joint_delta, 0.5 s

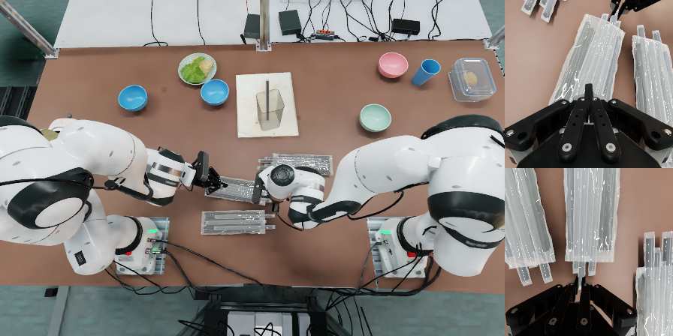R joints 65 21 7 -136 -8 156 -2, 144 -42 18, -1 0 -100, 99 -17 -1, 10. L joints -63 7 19 -161 -115 136 142, 199 177 53, -12 -74 -66, -96 -9 28, 0. Camera -54 28 1051, 31 3 -95, 0 -100 -3

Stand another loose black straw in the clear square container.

R499484502492503492500490 L499511499497506508498501
